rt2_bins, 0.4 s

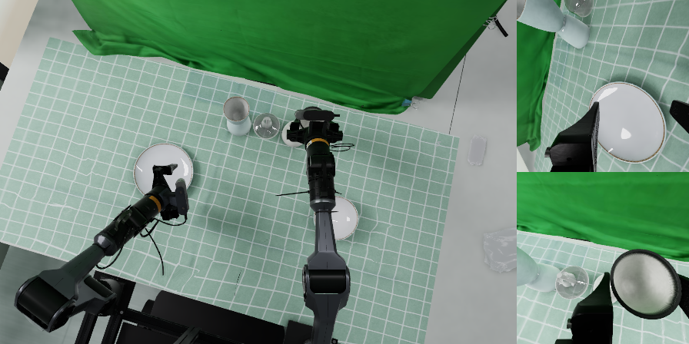R 595 -125 148, 69 18 -70, 25 -97 0, 75. L 335 192 92, 58 -15 -80, -79 -32 -52, 99. Camera 209 -82 1299, 18 5 -98, 27 -96 0

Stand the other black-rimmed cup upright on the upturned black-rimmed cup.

0 123 147 120 129 127 135 169 77 173 114 173 105 93 0
